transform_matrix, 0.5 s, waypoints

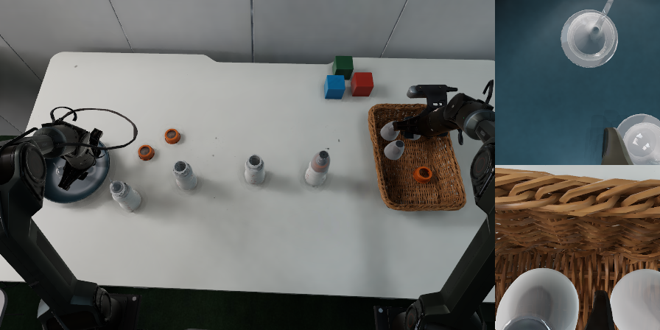R 486 -410 36, 35 3 -94, 5 -100 -1, 52. L 352 458 30, 14 30 -94, 94 -35 3, 38. Camera -4 1 858, 41 4 -91, 4 -100 -2
right matrix: 0.934 0.055 0.352 0.486 0.049 -0.998 0.026 -0.410 0.353 -0.007 -0.935 0.036; gripper: 0.052
left matrix: 0.319 0.938 0.139 0.352 0.889 -0.347 0.300 0.458 0.329 0.028 -0.944 0.030; gripper: 0.038

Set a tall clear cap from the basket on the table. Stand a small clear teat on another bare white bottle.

right matrix: 0.934 0.062 0.352 0.487 0.057 -0.998 0.027 -0.409 0.353 -0.005 -0.935 0.035; gripper: 0.050
left matrix: 0.319 0.938 0.136 0.350 0.890 -0.346 0.298 0.458 0.327 0.026 -0.945 0.030; gripper: 0.036
